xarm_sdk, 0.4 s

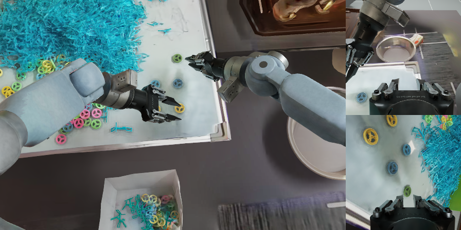R 690 -72 42, 53 53 -66, 46 47 75, 21. L 513 -17 110, -6 -72 -69, -100 9 0, 37. Camera 134 39 1158, 33 -4 -94, -11 -99 0
right.set_servo_cartesian([689.9, -71.8, 42.5, 131.1, 0.0, 135.1])
right.set_gripper_position(175)
left.set_servo_cartesian([512.6, -17.1, 110.3, -180.0, -46.0, -95.0])
left.set_gripper_position(305)

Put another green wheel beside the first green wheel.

right.set_servo_cartesian([690.6, -71.1, 44.5, 130.9, 0.0, 135.0])
right.set_gripper_position(180)
left.set_servo_cartesian([519.2, -3.5, 108.1, -180.1, -45.2, -92.9])
left.set_gripper_position(300)
